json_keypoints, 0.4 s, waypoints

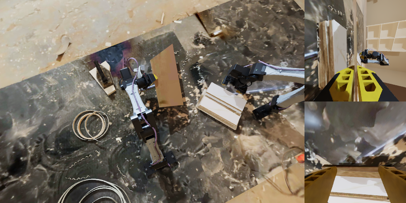R 227 -223 78, 5 1 -100, -81 -58 -5, 89. L 457 216 167, 3 -95 -30, -8 -30 95, 4. Camera 114 395 1023, 25 -11 -96, -42 -91 0
{"right": {"points": [221.2, -225.2, 197.6, 271.2, -191.8, 80.3, 182.8, -255.0, 75.1]}, "left": {"points": [453.1, 330.6, 203.1, 455.8, 212.4, 178.9, 457.9, 219.6, 156.1]}}

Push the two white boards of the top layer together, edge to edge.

{"right": {"points": [221.7, -224.1, 189.7, 267.3, -193.4, 70.1, 177.8, -253.7, 69.3]}, "left": {"points": [453.9, 330.5, 203.4, 456.0, 213.0, 177.0, 457.7, 219.0, 158.0]}}
